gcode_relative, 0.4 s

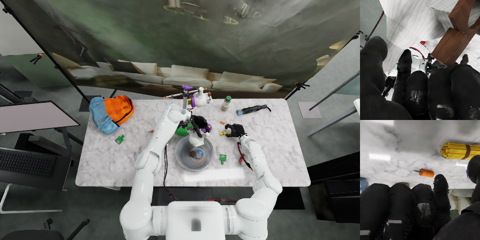R 552 -305 41, 4 60 -80, -100 5 -1, 36, tips -30 -142 183, -23 -181 179, -14 -128 91, -2 -131 77, 6 -133 70. L 441 -96 260, -85 -21 -48, 43 -80 -41, 21, tips -30 148 195, -13 165 189, -29 126 96, -17 127 82, -2 122 75. Camera 47 55 1313, 43 -1 -90, -1 -100 0

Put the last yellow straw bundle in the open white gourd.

T1 G91 G1 X0.9 Y8.0 Z-26.9 A-0.1 B0.1 C-0.1 S34.8
T2 G91 G1 X0.0 Y0.0 Z0.0 A0.0 B0.0 C0.0 S0.0
